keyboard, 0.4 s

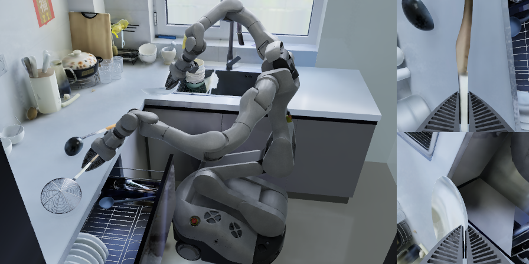R -168 936 1789, -47 83 29, 35 47 -81, 3. L -482 1029 1235, -68 74 0, 70 65 -30, 13. Base. Camera 1109, 0 56 83, 100 0 0

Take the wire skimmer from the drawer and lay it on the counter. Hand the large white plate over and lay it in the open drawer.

R> d15 f37 s93 i9 q16 j1 x3 L> a24 f24 k1 e1 x13
